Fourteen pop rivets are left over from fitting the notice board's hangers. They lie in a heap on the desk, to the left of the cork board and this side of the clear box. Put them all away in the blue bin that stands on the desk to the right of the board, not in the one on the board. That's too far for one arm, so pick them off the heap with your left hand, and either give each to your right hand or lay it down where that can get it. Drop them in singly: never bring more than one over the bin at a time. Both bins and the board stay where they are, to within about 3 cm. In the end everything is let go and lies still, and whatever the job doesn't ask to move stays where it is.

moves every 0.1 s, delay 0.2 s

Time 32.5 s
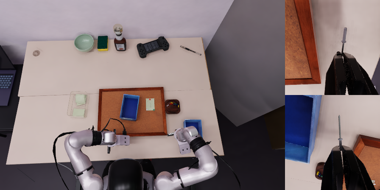C569 R551760291507599513403510477003e563694253 L463771281499600497500497400002e435696276

R545504506502507497497 L539508500502522498499
R544507506502507497497 L537512501501522499499
R535518504502508497497 L526515502501522499499
R526528502502508496497 L514516503501521499499
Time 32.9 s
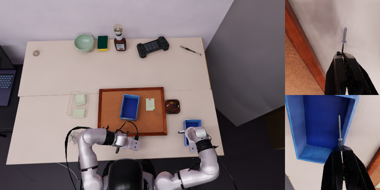C569 R564761293509598515402511486003e564695251 L476774280499600498473497404002e447698280

R514528500502507497497 L505511502501520499499
R507523501503507498497 L503507500500519499499
R504513499501505499514 L501503499500512500514
R503507499500502499513 L502500499500507500512
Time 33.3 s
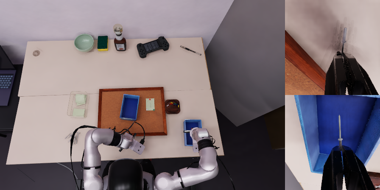C569 R572769295513598517401514495003e564697252 L481779281499600499451498413002e453701281

R504491497497496499509 L499491499500497500507
R503480496496492498500 L496484500500490500500
R499477494495490497500 L482481500500486500500
R492483491494489498500 L471482501500485500500
